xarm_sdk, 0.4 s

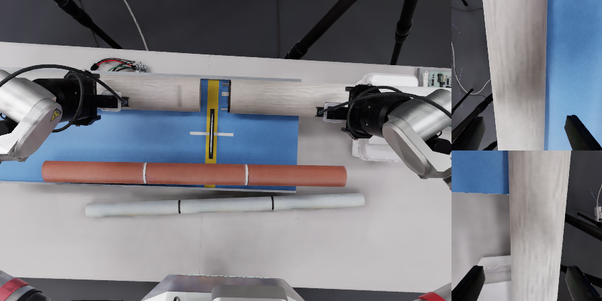R 411 -296 256, 19 16 -97, 98 2 19, 86. L 411 327 253, 19 -16 -97, -98 -1 -19, 85. Camera 309 23 1095, -1 -2 -100, 5 -100 2
right.set_servo_cartesian([410.8, -296.0, 255.5, 168.8, -8.8, 92.8])
right.set_gripper_position(845)
left.set_servo_cartesian([410.5, 326.9, 253.5, -168.9, -9.1, -91.5])
left.set_gripper_position(843)

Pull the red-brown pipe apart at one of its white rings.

right.set_servo_cartesian([397.0, -276.0, 252.6, 169.0, -8.7, 92.7])
right.set_gripper_position(850)
left.set_servo_cartesian([402.4, 327.2, 254.6, -169.0, -9.0, -91.3])
left.set_gripper_position(850)
